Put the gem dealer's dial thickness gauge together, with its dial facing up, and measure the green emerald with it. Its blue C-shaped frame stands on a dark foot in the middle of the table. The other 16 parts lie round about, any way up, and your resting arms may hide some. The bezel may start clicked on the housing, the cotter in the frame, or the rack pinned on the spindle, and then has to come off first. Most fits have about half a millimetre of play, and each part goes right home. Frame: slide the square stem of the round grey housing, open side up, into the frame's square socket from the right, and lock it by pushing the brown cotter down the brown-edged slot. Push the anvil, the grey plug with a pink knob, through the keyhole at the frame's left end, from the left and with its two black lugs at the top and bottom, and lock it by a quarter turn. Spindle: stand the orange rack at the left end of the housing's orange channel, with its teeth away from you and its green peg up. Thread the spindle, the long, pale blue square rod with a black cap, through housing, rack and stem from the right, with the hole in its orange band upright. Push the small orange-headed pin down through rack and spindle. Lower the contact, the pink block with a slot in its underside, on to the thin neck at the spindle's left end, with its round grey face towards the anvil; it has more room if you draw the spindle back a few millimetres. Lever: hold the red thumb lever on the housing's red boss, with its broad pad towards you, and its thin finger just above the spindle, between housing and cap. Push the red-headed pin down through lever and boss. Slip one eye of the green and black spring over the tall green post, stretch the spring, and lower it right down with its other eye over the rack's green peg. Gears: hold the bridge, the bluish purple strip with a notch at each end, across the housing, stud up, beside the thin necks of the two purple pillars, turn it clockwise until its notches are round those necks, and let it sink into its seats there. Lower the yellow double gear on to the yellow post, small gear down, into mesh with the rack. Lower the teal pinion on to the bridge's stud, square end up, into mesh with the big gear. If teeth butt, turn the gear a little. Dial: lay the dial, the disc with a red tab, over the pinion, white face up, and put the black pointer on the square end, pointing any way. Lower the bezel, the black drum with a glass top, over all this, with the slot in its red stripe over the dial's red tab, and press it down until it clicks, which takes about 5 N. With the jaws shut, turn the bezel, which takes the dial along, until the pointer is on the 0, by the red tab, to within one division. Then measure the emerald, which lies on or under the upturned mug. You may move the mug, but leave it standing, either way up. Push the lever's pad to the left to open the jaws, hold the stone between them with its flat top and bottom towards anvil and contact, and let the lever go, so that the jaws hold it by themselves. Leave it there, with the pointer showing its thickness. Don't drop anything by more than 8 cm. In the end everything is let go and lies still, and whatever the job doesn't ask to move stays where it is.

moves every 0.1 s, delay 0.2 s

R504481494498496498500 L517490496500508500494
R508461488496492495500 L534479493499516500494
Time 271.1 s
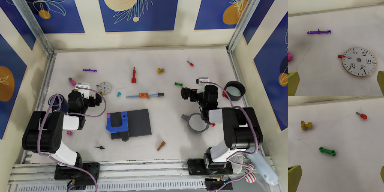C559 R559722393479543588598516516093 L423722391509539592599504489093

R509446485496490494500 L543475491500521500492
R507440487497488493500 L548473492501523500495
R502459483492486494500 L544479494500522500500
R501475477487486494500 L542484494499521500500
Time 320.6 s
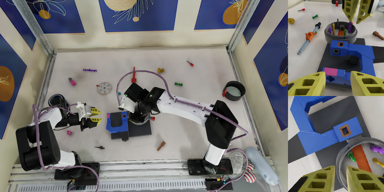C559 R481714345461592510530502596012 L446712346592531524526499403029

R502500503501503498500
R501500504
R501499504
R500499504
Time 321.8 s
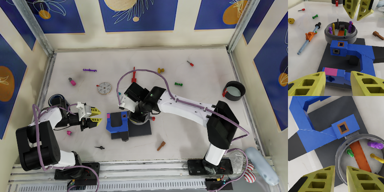C559 R482712345463592511532501595012 L446712346592531524526499403029

R510503495492513499500
R515505492488519498500
R519505490486522497500
R521506489485524496506
R523505489485525496506
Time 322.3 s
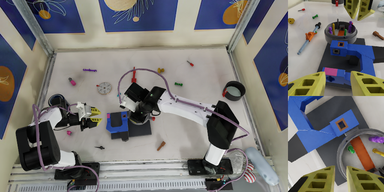C559 R484713344465593510542506590012 L446712346592531524526499403029

R524505488485525497500
R525505488484525497500
R526506487484525497500
R527508486483526497500
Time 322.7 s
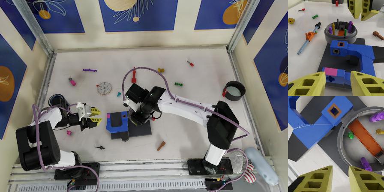C559 R487714342470595507562514578018 L446712346592531524526499403029

R527509483482525497500
R527509483482525497500
R527509483482525497508
R526509482481525497508
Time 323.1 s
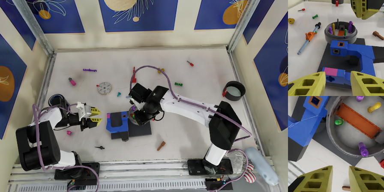C559 R491715340472596504577520561018 L446712346592531524526499403029

R526509482481525497500
R526509481481526497500
R526509481481526497500
R526509480481525497500
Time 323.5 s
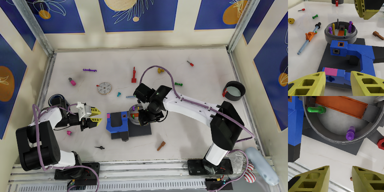C559 R497717338475597496590525535025 L446712346592531524526499403029

R525509480481525497506
R525509480481525497506
R525509480481525497500
R524509480481525497500
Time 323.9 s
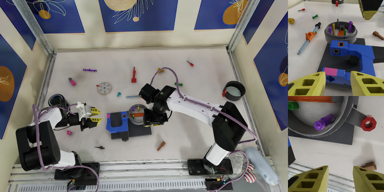C559 R502719336475596490596526509029 L446712346592531524526499403029

R524510479481525497500
R524510478481525497500
R523510478481525497500
R522509480481525497500
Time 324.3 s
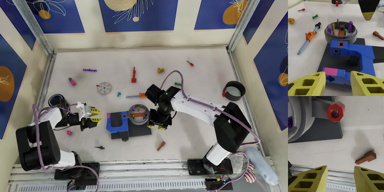C559 R507722333474595483596523483030 L446712346592531524526499403029

R521509480481525498508
R521510480481525498508
R519510480482524499500
R515508482484521499500
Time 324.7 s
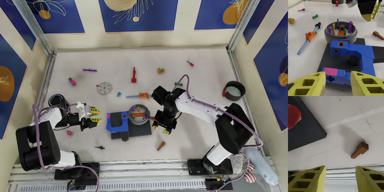C559 R513725330473593477589516457036 L446712346592531524526499403029

R512507485487518500500
R508504488490513501500
R508504488491512502500
R508504488491511502500
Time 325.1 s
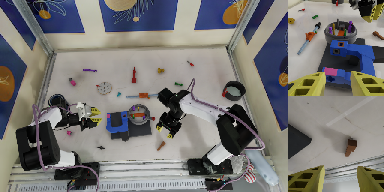C559 R517727328470591472580507440037 L446712346592531524526499403029

R509505486490512501500
R509506486490512501500
R508505487491511501500
R506503488492508501500
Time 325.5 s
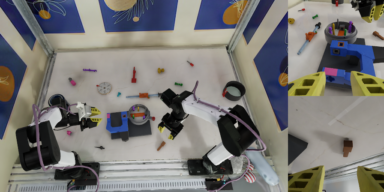C559 R519729327468590471573504432037 L446712346592531524526499403029

R504501490494505502500
R504501490494503502500
R504501490495503502500
R504501490495503502500
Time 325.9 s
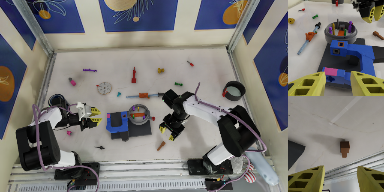C559 R519729326467589470569502428037 L446712346592531524526499403029

R503501491496502502500
R501500494497501501500
R501500497
R501500498
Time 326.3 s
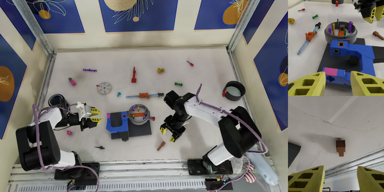C559 R520730325465588468568500426037 L446712346592531524526499403029

R501500498
R502501498
R502501499
R501500499
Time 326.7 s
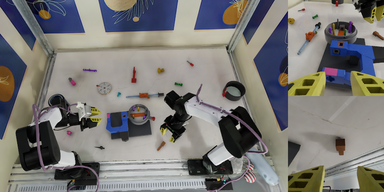C559 R520729324464587467567500426037 L446712346592531524526499403029

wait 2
R499509503502497501500
R497516506505495503500
R497517506505494503500
R496519506504495503500
R496519506504495502500
R497518504503496502500
R496517503502497501500
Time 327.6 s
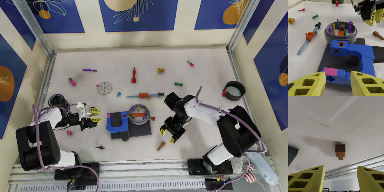C559 R520733324463587468569502427037 L446712346592531524526499403029

R495515503502497501500
R495514502502497501500
R497513500501497500500
R497513498
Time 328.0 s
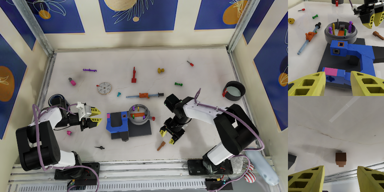C559 R520736324463587469569503428037 L446712346592531524526499403029

R497514497500497499500
R497512497500497499500
R497510499
R497508500
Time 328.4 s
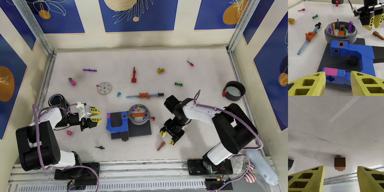C559 R520738323463587468569503428037 L446712346592531524526499403029

R497507500
R497507500
R497507500
R498506500
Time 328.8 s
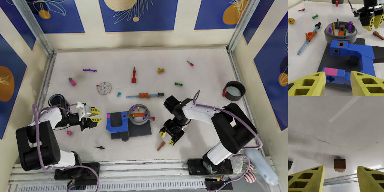C559 R520739323463587468570503428037 L446712346592531524526499403029

R499503501
hold
hold
hold
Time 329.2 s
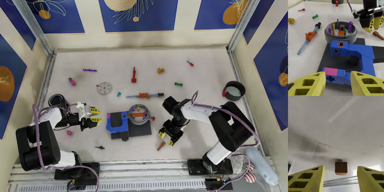C559 R519740323464587468571503429037 L446712346592531524526499403029

hold
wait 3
R501501500500500500463
R501501500500500500463
R501501499500500500485
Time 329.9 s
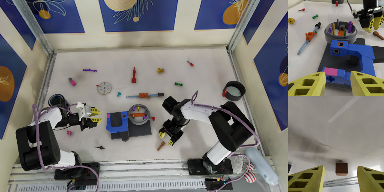C559 R519740323464588468571503429026 L446712346592531524526499403029

R501501500500500500486
R501501500500500500486
R501501500
R499483501502498501490
R497466501503496502490
R492459505508490504490
R485454509514486507490
R483460510516483508490
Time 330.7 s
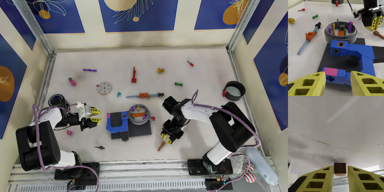C559 R519738323465588468572503431015 L446712346592531524526499403029

R485466508517481508490
R485469510517481508490
R483469512519480509490
R481468513520480511490
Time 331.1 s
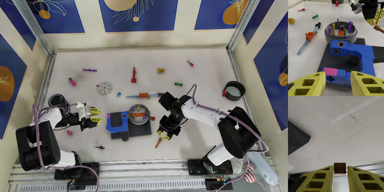C559 R515730325464589474580516443015 L446712346592531524526499403029

R480468514521480511490
R479468516521480512490
R476468518522480513490
R475467520523480514490
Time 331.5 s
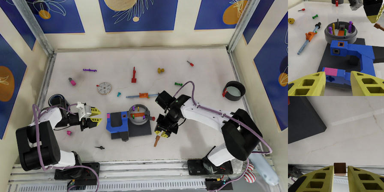C559 R511726327463591479588527462015 L446712346592531524526499403028

R473466520524479515490
R471464522525479516490
R470464523526479517490
R470464523526479517490
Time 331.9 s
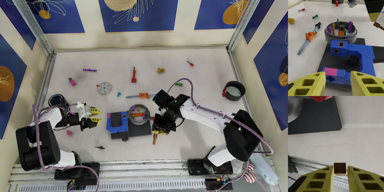C559 R508724328462591484592536484015 L446712346592531524526499403028

R470463522526479517490
R468461523526479518490
R467460523527478518490
R467460523527478519490
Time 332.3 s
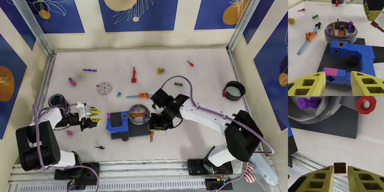C559 R503721331456589490589545511015 L446712346592531524526499403028

R467459522527478519490
R466459522526478519490
R465458521526478519490
R464458521526477520490
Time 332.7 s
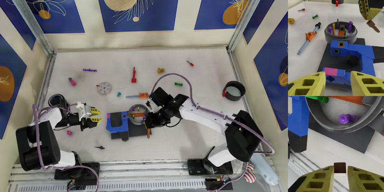C559 R498718335450586495580548536015 L446712346592531524526499403028

R464460519525477520490
R463461518524476520490
R463462518524476520490
R463463519524476520490
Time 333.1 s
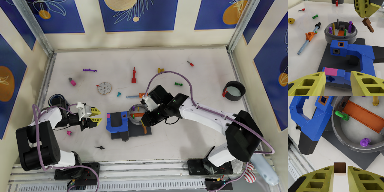C559 R494715338444583500568547556015 L446712346592531524526499403028

R463463519524476520490
R464462519524476520490
R464461520524477520490
R465462520524477520490
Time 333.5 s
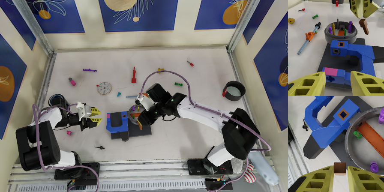C559 R489713340437577499550542576015 L446712346592531524526499403028

R466462520524477520490
R467463520524477520490
R467463520524477521490
R468465520524477521490
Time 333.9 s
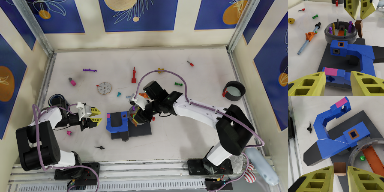C559 R482711343430571496526531591015 L446712346592531524526499403028

R469466519523478520490
R474467518520482518490
R478469517517486517490
R481472515515489516490
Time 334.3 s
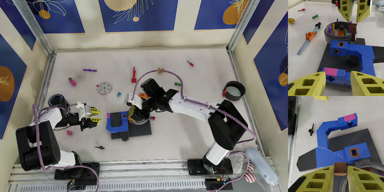C559 R476711345425566491505519598015 L446712346592531524526499403028

R482475513513491515490
R482478513511491514490
R483480512510492513490
R483480511510492513490
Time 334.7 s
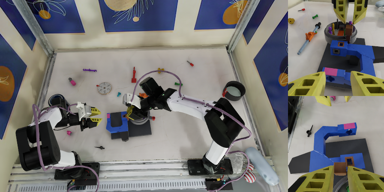C559 R474711347423563490496510599015 L446712346592531524526499403028

R484476510509494513490
R484473510508495513490
R484473510508496513490
R484473511508496512490
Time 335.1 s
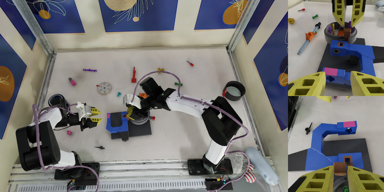C559 R474713348423562489492508599015 L446712346592531524526499403028

R484473510508496512490
R484473510507496512490
R484474510507497512490
R484474510508498511490
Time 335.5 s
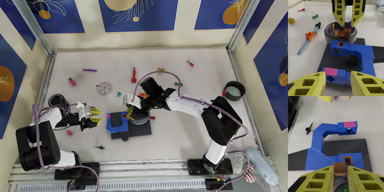C559 R474713348422562488491508599015 L446712346592531524526499403028

R484474510508498511490
R485476509508498510490
R497494502503500502500
R508516493496501494500
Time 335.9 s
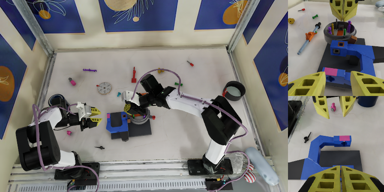C559 R469705351416553490488500599000 L446712346592531524526499403028

R511521491494502492500
R500500500500500500500
R500500500
R499498501
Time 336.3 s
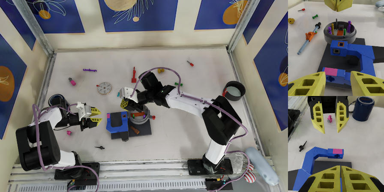C559 R467702352413549491487495599000 L446712346592531524526499403028

R500498501
hold
hold
hold
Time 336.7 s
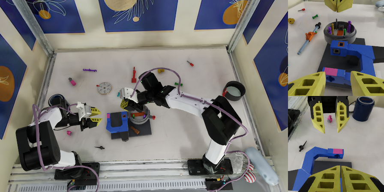C559 R467702353413549491487494599000 L446712346592531524526499403028

R515500503499499501514 L505498498501502506500
R529502506498498503508 L510496497503504511500
R537503507497497503505 L511494497504505514500
R545502509497497504507 L513496497504505516500
R546498505497495505510 L511499499503504517500
R543499499496494505506 L510500501503504517500
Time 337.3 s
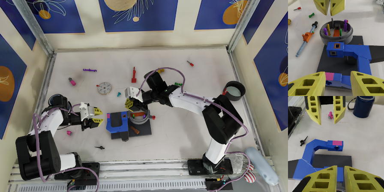C559 R472704354413547489485496599007 L448710344590537522522504403028

R545503497495494504507 L509500504504503518500
R546507495494494504507 L509501504505503519500
R544508494493494503500 L509500504505503518500
R544512493492494503512 L508500505506502518500
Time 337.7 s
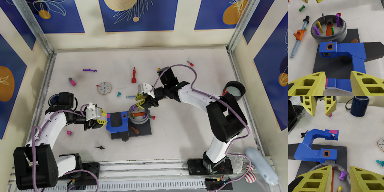C559 R486705360410542487483495598021 L453710342584552516512510401028

R544516492491493503512 L508500506506502518500
R540518494490494503506 L508501505506502517500
R541519496490494504506 L508500505507502518500
R541516495490494505506 L509500505507502518500
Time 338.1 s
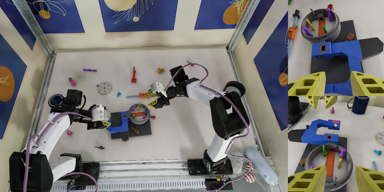C559 R499708362409538483480494598034 L457711340575565512503515401028

R538513494490494505500 L508499506507501517500
R526506489490496504500 L509500506508502519500
R513498484491497503500 L510502505508502522500
R505492484491498502500 L513504503508503525500
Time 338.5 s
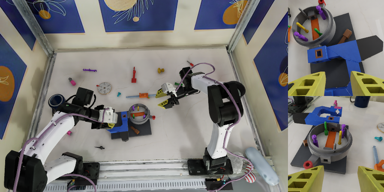C559 R511715366409536479475495597039 L461711339564576511493520402028

R503492488490499502500 L512506504508503526500
R503492490489500501500 L510507506509502526500
R503492491489501501500 L509507507510501526500
R503495492489501501500 L510507507510502526500
